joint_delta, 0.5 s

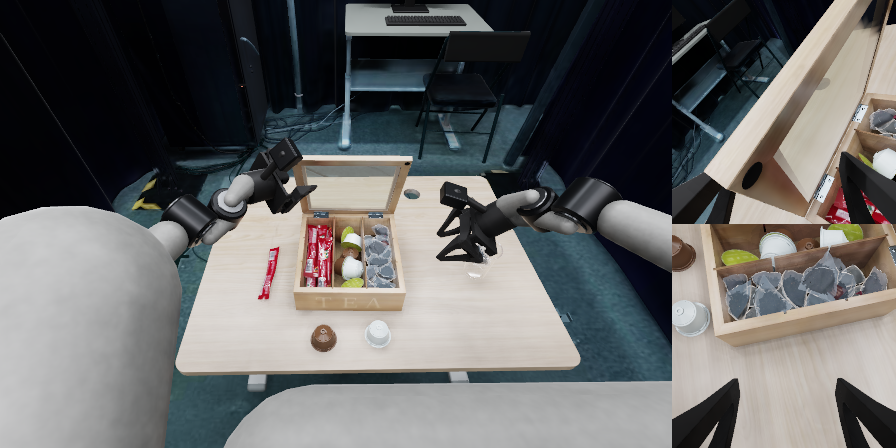R joints -19 60 -30 -113 16 23 -54, 493 -153 150, 13 63 -77, 97 -22 -2, 61. L joints -11 49 -21 -107 12 -3 -26, 604 125 240, 66 -69 -29, -73 -50 -46, 63. Torso joints 584. Base. Camera 64 62 653, 70 0 -72, -1 -100 0

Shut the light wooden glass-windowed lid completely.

R500500500500500500500501 L567577496465370375554499 B500500500
